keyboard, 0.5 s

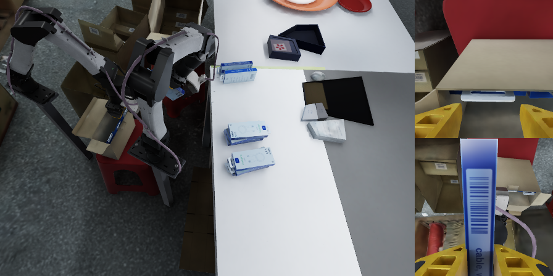R -92 707 626, -56 83 8, -15 0 -99, 18. L -321 930 639, -2 100 2, -25 1 -97, 46. Camera 865, 6 87 48, 100 -7 0

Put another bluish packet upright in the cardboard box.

R> a1 x5 L> a26 r122 w9 k11 q24 l7 z8
